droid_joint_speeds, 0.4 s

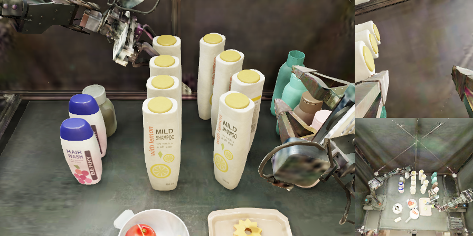R joints 26 -11 51 -96 93 53, 93 -163 283, 88 45 11, 0 -24 97, 52. L joints 53 17 8 -73 44 98, 344 28 184, 4 -87 -49, 100 4 1, 39. Camera -303 -12 577, 75 2 -66, 1 -100 -1

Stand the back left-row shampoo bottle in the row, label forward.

[0.00, 0.00, 0.00, 0.00, 0.00, 0.00, 0.00, 0.00, 0.02, 0.01, -0.02, 0.00, 0.04, 1.00]
